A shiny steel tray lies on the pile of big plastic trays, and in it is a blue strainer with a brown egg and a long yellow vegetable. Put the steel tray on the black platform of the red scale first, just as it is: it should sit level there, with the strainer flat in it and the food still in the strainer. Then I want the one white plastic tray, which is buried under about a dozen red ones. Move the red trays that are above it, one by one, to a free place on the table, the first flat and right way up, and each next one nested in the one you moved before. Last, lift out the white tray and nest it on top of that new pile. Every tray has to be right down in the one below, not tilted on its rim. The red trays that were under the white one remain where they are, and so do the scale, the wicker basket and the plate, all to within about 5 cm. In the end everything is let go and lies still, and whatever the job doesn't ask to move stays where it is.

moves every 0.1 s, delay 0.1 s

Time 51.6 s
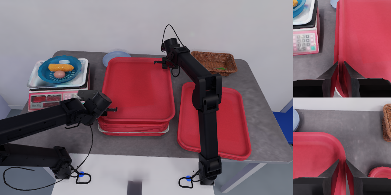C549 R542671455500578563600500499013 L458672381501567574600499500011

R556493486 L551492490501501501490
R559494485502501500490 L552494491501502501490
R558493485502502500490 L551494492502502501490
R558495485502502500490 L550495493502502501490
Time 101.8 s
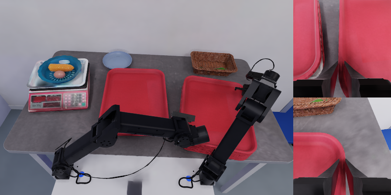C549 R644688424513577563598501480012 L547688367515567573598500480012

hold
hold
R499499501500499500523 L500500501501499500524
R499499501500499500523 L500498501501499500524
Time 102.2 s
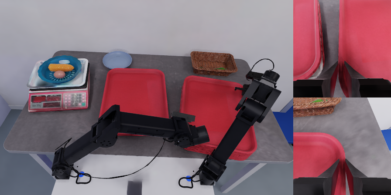C549 R644689424513577563598500480015 L547688367515567573598500480014

R499491501500500501517 L500491501501499500518
R500481501 L499485499
R495473502 L493479500
R489470502 L488476500
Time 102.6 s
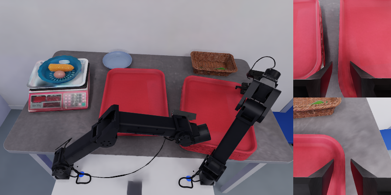C549 R644685424513577562598500480034 L547684368514565575598500481035

R471479507 L472481504
R456490510501499501500 L457491507
R441498516500498501500 L447500509498498500500
R432500522501497500500 L443503509498497498500
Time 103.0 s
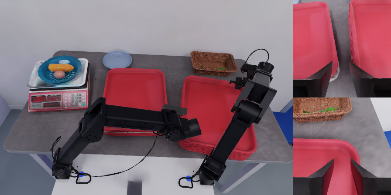C549 R627680428511578562599500483034 L530679371511565575599503483035

R431500523502497500500 L443505506498496498500
R432501523502497501500 L445506506498496498500
R433501524502497501500 L445507505498496498500
R433502524501497500500 L445506505498495498500
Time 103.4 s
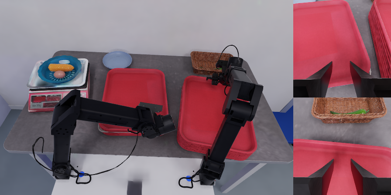C549 R599681438506577563600500490034 L506681374507565576599503489035

R433501524501497500500 L446504504498495498500
R433498524501497501500 L446502504498495498500
R433496523502498501500 L445501505498496498500
R432497521501498501500 L444501506498497498500
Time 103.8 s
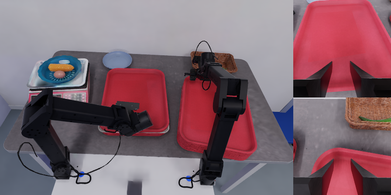C549 R571682447501577564600500498034 L483682377501565576600502497035

R432503520500499501500 L443506506498498499500
R432507519500499501500 L442510507498498499500
R441512514 L447514508
R448514511 L454515508
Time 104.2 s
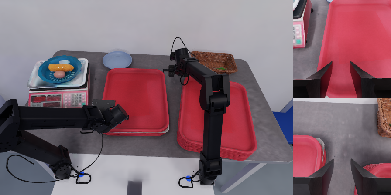C549 R546684454498577564600500502034 L462684380497566575600502503035

R467510509 L471511505499503498500
R480506506 L484506504500504498500
R495500504 L496502502500503498500
R500499502 L502500500499503498500
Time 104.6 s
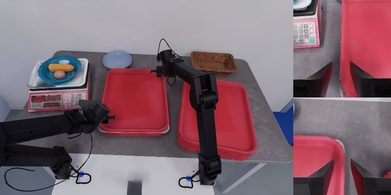C549 R533688457499577564600500502034 L449689383496566575600502503035

R502499502 L504499499499502497500
R502499502 L504499499499502497500
R501499501 L504499499
R502499501 L504500499
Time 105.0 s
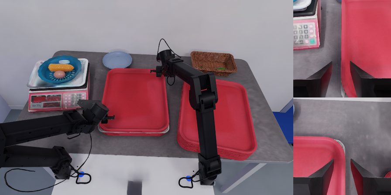C549 R533688457499577564600500501034 L449688383498566575600502502035

R501499501 L503500499
hold
hold
hold
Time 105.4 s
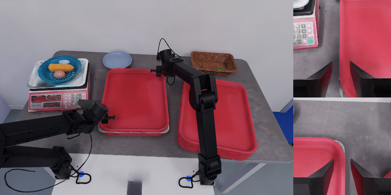C549 R533688458499577564600500500034 L450688383499566575600500500035

hold
R501503500 L500503500
R501506500 L500506500
R500513501 L500512500
R500518501 L501517501
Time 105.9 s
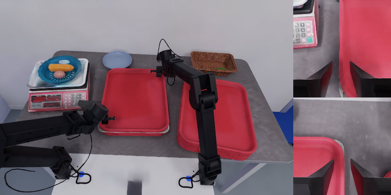C549 R533689458500577564600500500034 L450690382500566575600500500035

R500516500 L501514501
R499510501 L501508501
R499503502 L500503501
hold
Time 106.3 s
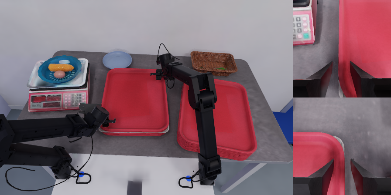C549 R534694458500577564600500500034 L450695382500566575600500500035

hold
hold
hold
R500501500500500500466 L500501500500500501465
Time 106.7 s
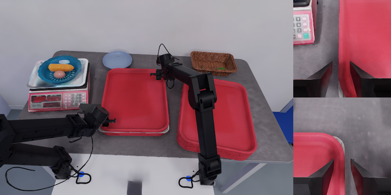C549 R534695458500577564600500500034 L450695383500566575600500500035

R500500500500500500466 L500501500500500501465
R500500500500500500481 L500500500500500500480
R501500499500500499489 L500500500500500500489
R500500499500500499489 L500500500500500500489
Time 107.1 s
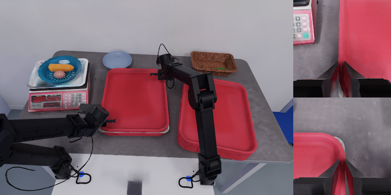C549 R533695458499576565600501500012 L450695383500566575600500500012

R501500499500500499489 L500500500500500500489
R500495499 L500494500
R501489499 L500488500
R505475499 L503475500
R508462499 L507464500
R524455496 L522460498
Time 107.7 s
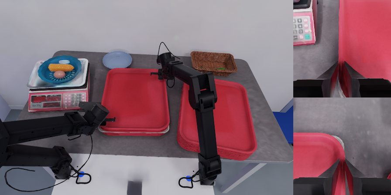C549 R534691457500578563600501500012 L451690382500568573600500500012

R538458492 L535463494
R552470487501501500490 L546472492502501500490
R556479485501502500490 L549480492501501500490
R559488484501502500490 L551489493501502501490
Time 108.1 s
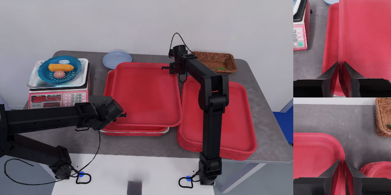C549 R554679452502578563600500497012 L469678379502568573600499497012

R559491485502502500490 L550494494502502501490
R558493485503503500490 L549497495503502501490
R558493485503503501490 L548497496503503501490
R558492485503503501490 L548495497503503501490
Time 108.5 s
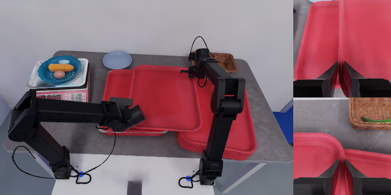C549 R576679444505579561600499492012 L487678376506568573600499493012

R558490485504503500490 L548493498504503501490
R559488485504503500490 L549492498504503501490
R559486485504502500490 L550491498503503501490
R560487485503502500490 L551491497503502501490
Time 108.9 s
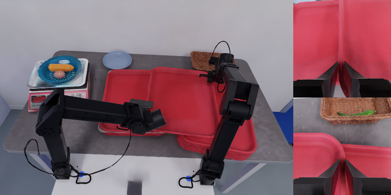C549 R603678435509578561599500485012 L510677373511568573599500486012

R559488484503502499490 L551492496503502500490
R558489486503501499490 L552493495503502500490
R558491487503501500490 L553494495503502500490
R554493489 L551496494503501500490
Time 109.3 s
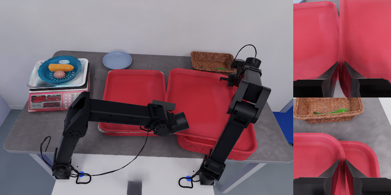C549 R625677428512578561598500480012 L528676370514568572598499482012

R549494491 L548498493503500500490
R533502496502498499490 L533506495503499501490
R519509499503498499490 L520514497503499501490
R507513503503498500490 L508518501503498501490
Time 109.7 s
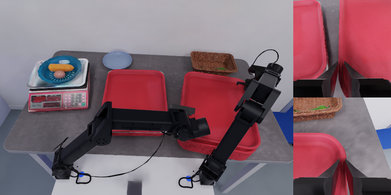C549 R643680423513578561598500479012 L545678367516568571598499480012

R501514505503498500490 L503519503504499501490
R498509506503498500490 L500515504504499501490
R498505506503498500490 L499511504504499501490
R498501504 L500506502
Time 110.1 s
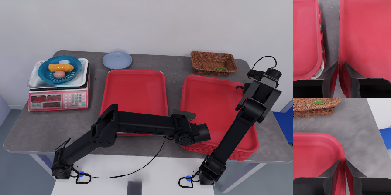C549 R644686423513577562598501479012 L547685367515567572598499480012

R498501503 L499503502
R498500502 L499501502
R498500502 L499501502
R498501502 L499501502
R498500502 L499501501
R498500501 L498501501
L498500501
L499500501
hold
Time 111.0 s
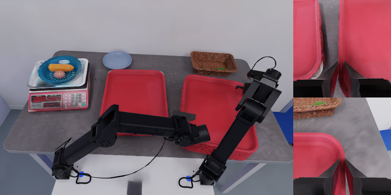C549 R644686424512577563598501480012 L547686367515566573598499481012

hold
hold
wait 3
R499500500500500500524 L499499501500500500524
R499499500500500500524 L499499501500500500524
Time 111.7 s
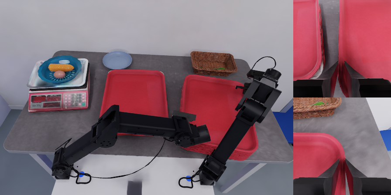C549 R644686424512577563598501480017 L547686368514565575598501481017

R500492500500500500518 L500494499498500499518
R503483500 L501489498497500499500
R500474500 L499480498497500498500
R496469500 L495476499497500498500
